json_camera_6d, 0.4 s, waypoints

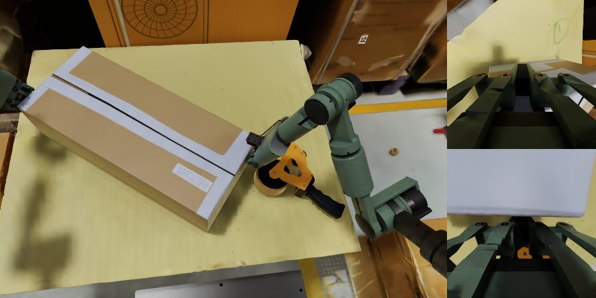R 78 28 844, -28 30 91, 48 -78 40, 0. L -544 -136 876, 18 12 98, 47 -88 2, 0. Camera 860, 7 -44 -89
{"right": {"position": [0.078, 0.028, 0.844], "rotation": [-0.831, -0.551, -0.076, 0.481, -0.780, 0.401], "gripper": 0.000}, "left": {"position": [-0.544, -0.136, 0.876], "rotation": [-0.865, -0.455, 0.211, 0.469, -0.883, 0.022], "gripper": 0.000}}

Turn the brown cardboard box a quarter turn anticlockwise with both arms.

{"right": {"position": [0.082, 0.003, 0.852], "rotation": [-0.862, -0.494, -0.112, 0.419, -0.819, 0.392], "gripper": 0.000}, "left": {"position": [-0.548, -0.113, 0.863], "rotation": [-0.897, -0.389, 0.210, 0.417, -0.902, 0.111], "gripper": 0.000}}
